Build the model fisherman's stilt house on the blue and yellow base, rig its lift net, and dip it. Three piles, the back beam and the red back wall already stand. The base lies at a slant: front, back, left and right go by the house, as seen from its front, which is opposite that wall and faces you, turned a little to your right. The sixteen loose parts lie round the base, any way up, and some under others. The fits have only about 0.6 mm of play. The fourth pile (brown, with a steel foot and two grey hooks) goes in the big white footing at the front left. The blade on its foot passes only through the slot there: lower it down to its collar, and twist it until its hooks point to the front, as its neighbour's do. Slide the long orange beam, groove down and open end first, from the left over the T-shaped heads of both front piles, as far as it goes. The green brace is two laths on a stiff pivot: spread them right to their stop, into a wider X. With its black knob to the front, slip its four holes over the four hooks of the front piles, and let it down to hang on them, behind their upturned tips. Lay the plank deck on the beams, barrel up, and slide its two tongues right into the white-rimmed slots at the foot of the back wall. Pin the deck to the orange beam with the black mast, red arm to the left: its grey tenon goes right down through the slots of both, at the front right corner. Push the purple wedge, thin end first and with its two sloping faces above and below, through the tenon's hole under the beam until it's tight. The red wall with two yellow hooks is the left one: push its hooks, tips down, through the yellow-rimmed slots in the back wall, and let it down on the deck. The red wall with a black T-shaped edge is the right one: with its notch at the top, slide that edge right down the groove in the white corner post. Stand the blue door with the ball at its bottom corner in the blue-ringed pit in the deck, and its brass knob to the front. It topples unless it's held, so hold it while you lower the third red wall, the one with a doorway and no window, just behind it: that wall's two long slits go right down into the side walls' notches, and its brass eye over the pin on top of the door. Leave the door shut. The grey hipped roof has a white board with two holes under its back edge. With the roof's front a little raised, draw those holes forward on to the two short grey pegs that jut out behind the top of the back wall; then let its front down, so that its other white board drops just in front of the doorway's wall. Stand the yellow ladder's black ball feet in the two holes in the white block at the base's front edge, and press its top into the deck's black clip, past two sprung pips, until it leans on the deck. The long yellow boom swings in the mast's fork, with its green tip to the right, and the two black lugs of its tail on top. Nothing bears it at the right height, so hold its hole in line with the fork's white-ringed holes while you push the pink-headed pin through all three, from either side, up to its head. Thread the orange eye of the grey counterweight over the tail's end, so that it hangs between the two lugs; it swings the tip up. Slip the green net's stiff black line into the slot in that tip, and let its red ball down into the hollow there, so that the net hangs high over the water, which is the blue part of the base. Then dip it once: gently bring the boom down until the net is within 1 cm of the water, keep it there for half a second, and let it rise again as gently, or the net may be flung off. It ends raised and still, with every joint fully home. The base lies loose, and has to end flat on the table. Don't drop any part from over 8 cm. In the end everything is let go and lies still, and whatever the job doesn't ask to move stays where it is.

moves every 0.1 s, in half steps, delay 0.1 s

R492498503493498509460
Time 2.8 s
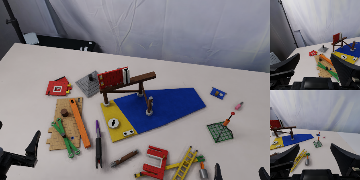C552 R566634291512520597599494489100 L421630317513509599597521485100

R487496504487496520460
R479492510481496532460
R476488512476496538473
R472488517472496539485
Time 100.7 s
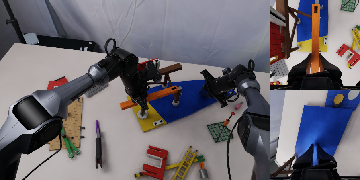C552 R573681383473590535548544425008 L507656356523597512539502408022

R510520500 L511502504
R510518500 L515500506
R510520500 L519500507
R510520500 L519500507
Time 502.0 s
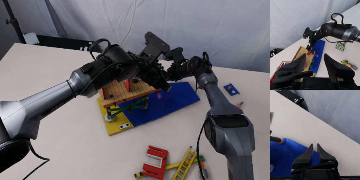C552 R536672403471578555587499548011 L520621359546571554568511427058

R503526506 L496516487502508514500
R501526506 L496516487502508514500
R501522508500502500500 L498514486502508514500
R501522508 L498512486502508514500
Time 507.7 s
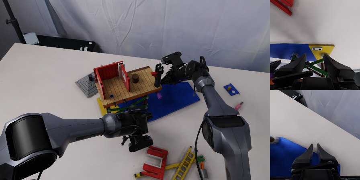C552 R536678403471579554588499548011 L492673342486587547406504465058

L491516506
L493514505
L493514505
L493514505
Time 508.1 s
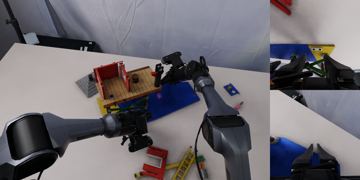C552 R536678403471579554588499548011 L492674342486587547406503465058

L492512503
L496506503
hold
hold
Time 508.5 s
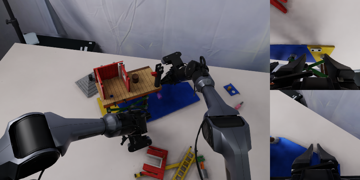C552 R536678403471579554588499548011 L491675343484587547407502464058

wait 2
R500506500 L498508502500500502500
R500514502 L495514507
R500516502 L493518509
R500518502 L493518509
R500516502 L495516507
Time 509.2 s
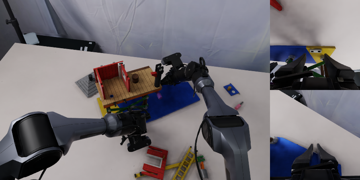C552 R536679403471579554588500547011 L491677344484587547407502464058

R498516502 L497514507
R498516502 L497514507
R500514502 L495514507
R500510500 L497510505
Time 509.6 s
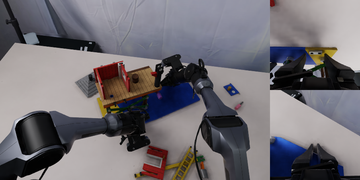C552 R536682404471579554588500547011 L490680345484587547407502464058

R500506500 L498506502
R500504500
hold
hold
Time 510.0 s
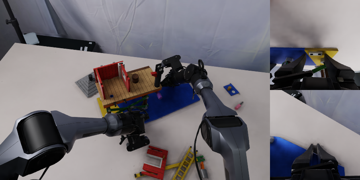C552 R536682404471579554588500547011 L490681346484587547407502464058

L500500500500500500460
L500500500500500500460
L500500500500500500460
L500500500500500500462
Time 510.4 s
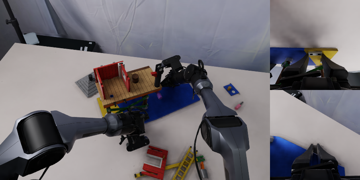C552 R536683404471579554588499548011 L490681345483587547407501464040

L500500500500500500462
L500500500500500500462
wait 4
R504498499 L503500495
R508496499 L507500491500502502490
R511496492 L508500488
R510498486 L506500489
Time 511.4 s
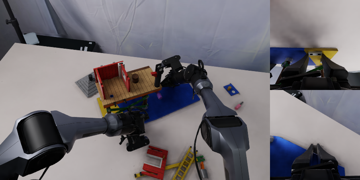C552 R536683404471579554588499548011 L490681345483587547407501464040

R513498480 L509500482
R516500477 L511500478
R520502474 L513500471
R522504474 L517500467
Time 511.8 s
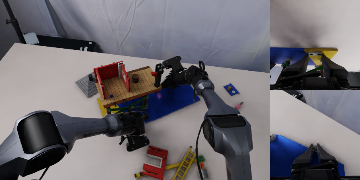C552 R537682402471578555588499548011 L490681345483587547407501464040

R522506472496502499500 L520500462
R522508472 L521500458
R520510474 L520500462498504500490
R520510476 L522500460496506499490
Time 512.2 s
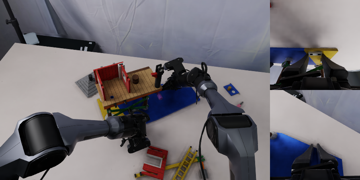C552 R538681399471578556588499548011 L490681344482586548407501463040

R521510478 L523500458496506499490
R519510481 L523500458496506501490
R519510481 L523500456496508501490
R519510481 L525500455496508499490
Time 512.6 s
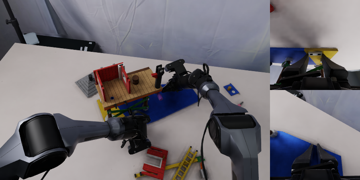C552 R539681397471578556588499548011 L491681343482586548407502462040

R517508483 L523500458496508499490
R516508485 L524500460496508499490
R514508489 L524500462496508499490
R514508489 L522500462496508499490
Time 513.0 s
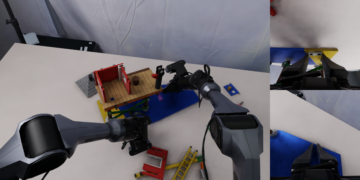C552 R540681396471578556588499548011 L491681343481585549408502462040

R514508489 L522500462496508499490
R515508491 L522500462496508499490
R513508494 L521500468496508499490
R509508494 L517500471496510501490
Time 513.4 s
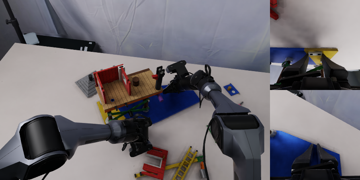C552 R540681395471578556588499547011 L491681341481585549408502461040

R503508495 L516500473496510501490
R501508494 L516500475494510501490
R501506494 L516500473494510501490
R499506496 L516500475496510501490
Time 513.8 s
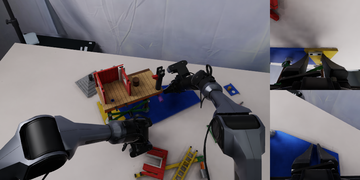C552 R541681395471578556588499547011 L491681341481585549408502461040

R499506496 L516500477496510501490
R500506498 L514500477496510501490
R500506498 L515500479496510501490
R500504498 L515500479496510501490
R500504498 L515500479496510501490
R500504498 L515500479496510501490
R500504498 L515500479496510501490
R500504500 L515500479496510501490
R500504500 L515500479496510501490
R500504498 L515500479496510501490
L515500479496510501490
R501508494 L517500479496512501490
R504512487 L520498476496514501490
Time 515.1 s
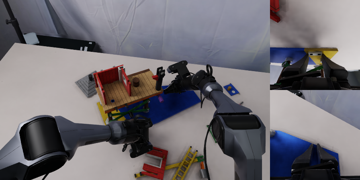C552 R541681395471578555588499547011 L491681341481585548408502461040

R507512483 L522500476496516501490
R509512480 L522500476496518501490
R509512478 L522498476496520501490
R511510478 L525500478496522501490
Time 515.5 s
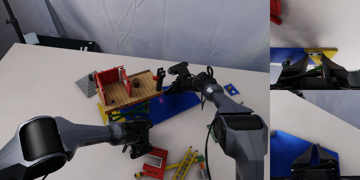C552 R542681393471578556588498547011 L492681340481586548408502461040

R507510483 L525500480496520501490
R507510483 L523498482496520501490
R509510482 L524498484498520500490
R508510485 L524498484498520500490
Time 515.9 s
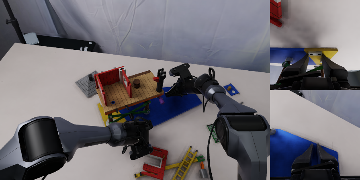C552 R543681391472578556588498547011 L492681339482586548407502462040

R504510489 L524500484496518501490
R503510491 L522500486498518500490
R503510493 L522498488498518500490
R501510494 L522500488498518500490
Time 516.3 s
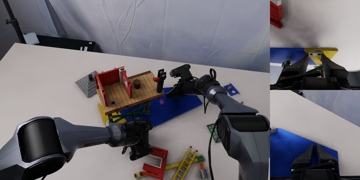C552 R544681390471578556588498547011 L492681338482586548407501463040

R501510496 L520500489498516500490
R501508496 L520498489498516500490
R501510496 L520498489498516500490
R501508496 L520498489498516500490
R501508496 L521500490498516500490
R499510496 L521500490498516500490
R499508496 L521498490498516500490
R501508496 L521498490498516500490
R499508496 L521498490498516500490
R499508496 L521500490498516500490
R500508498 L521500490498516500490
R502508498 L513500496498512502520
R500508498 L504500499498508502520
R500508498 L500500502500502500516
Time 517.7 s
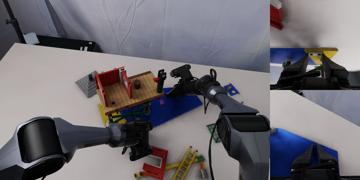C552 R544681390471578556588499547011 L492681338482586548407501464041

R502508498 L475502520504482497500
R500480498 L476474514504476497500
R502452498500500498500 L484448499504478497500
R504434499 L486422486503478495500
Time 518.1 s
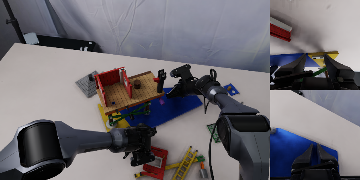C552 R544681389472578556588499547011 L496681333487587547404500473058

R507416505 L485404482505476491500
R504418513508500501500 L480428499505478493500
R500418524514500502500 L476458516504478497500
R495420533518502501500 L474480527504480499500
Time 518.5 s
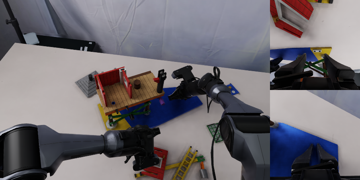C552 R545681385472583548588502548011 L498670327489588547404504471058

R494420536520500501500 L472486529504480501500
R494420536520500501500 L473488531504480501500
R494420536520500501500 L475488531504480499500
R493432530516502501500 L478490526504482499500
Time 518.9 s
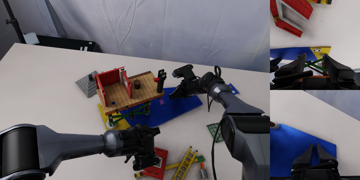C552 R546679385472583549588502548011 L497669327488588547405503470058

R493456519510502500500 L483494519504486499500
R495482509 L492494512502492500500
R496498503 L497496507
L501498504
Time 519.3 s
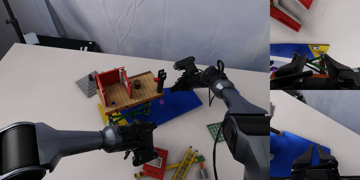C552 R546671389472579555588499547011 L495668329485587547407504463058

hold
hold
hold
R525500502500500500524 L489474494501494492500
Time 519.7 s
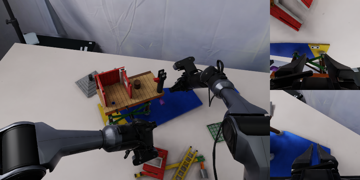C552 R545671389472579555588498547011 L495668330485587547407504463058

R547500504500502502524 L476448488499486484500
R560500504500504502513 L465434486498480478500
R579504501499506504500 L459440485494478479500
R587506498499506504500 L457452483492476479500
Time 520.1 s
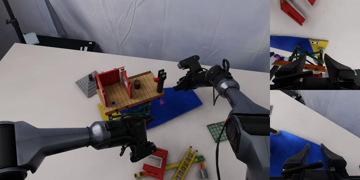C552 R551669390473578556589497546035 L492659330490588547411513457058

R590508495497504505500 L457460483492476479500
R564510495 L467476485493484485500
R563510491497502505500 L469480487493484485500
R567512489499502506500 L465478487493482483500
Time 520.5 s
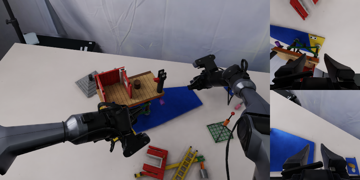C552 R564668391474578558590497544035 L487651328494589545417521448058

R581512489499504506500 L462472488494478479500
R563512491499504506500 L474482490495484485500
R565510489499504506500 L472484490495482485500
R568510485501502506500 L468486491493480483500
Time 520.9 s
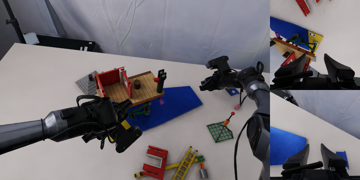C552 R576668390475577559591498541035 L481646328498590543426527439058

R580508483501502506500 L460482490493476481500
R562510486501502506500 L472488492493482485500
R562510484501504506500 L474490492495482485500
R566510481501502506500 L470490491495480483500
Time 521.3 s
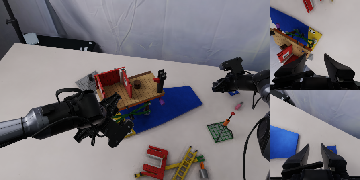C552 R588668388475575561592498540035 L476642328500591542435532431058

R577508477501504508500 L464486492495476481500
R560508482501502506500 L477490494495484485500
R561510480503502506500 L472490492495480481500
R563512479503502506500 L462488492494472475500
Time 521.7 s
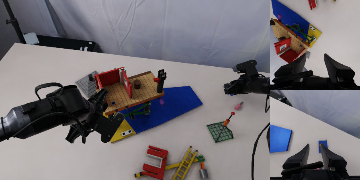C552 R600668386477574563593498537035 L470639327503591541446536424058

R548512484503502506500 L470492493494476479500
R526524500501502506500 L469490495496474476500
R503534518 L463490496496470474500
R492532515499498506500 L455488495497464470500
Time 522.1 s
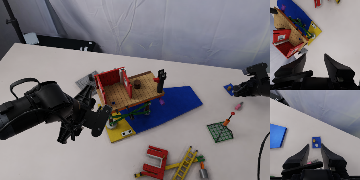C552 R607669384478573565594497535035 L464637327506592540459539417058

R489522508499498506500 L455488495497462470500
R490512502 L457490495497460470500
R492508499 L457490497497460470500
R492508499 L457492497499460468500
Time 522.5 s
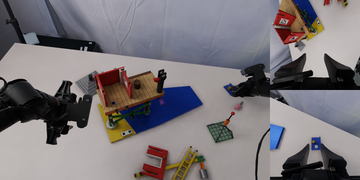C552 R607672386477573565593497536035 L454633327511591541487542410058

R492508499 L459494499499460468500
R493508497 L461496498501460469500
R495506497 L464496500501460469500
R498504498 L464496500501458471500
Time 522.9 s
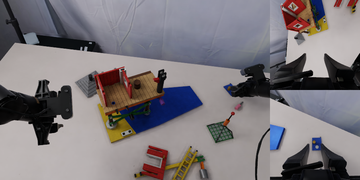C552 R607672386476572565593499536035 L446632327514589544514542410058

L464498500501458471500
L464498502503458471500
L464500502503458471500
L466500504505458471500
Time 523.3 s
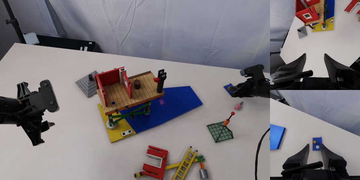C552 R606673386475572565593500536035 L438631327515586548540539417058

L466500504505458471500
L466500504505458471500
L464500504505458471500
L466502502508458472500
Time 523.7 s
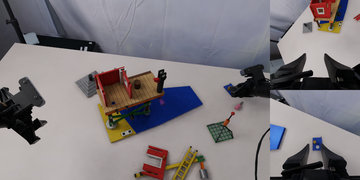C552 R606673386475572565593500536035 L430631327514584553564534431058

L466502502508458472500
L466502502510456472500
L466504504510456472500
L468504501510456472500
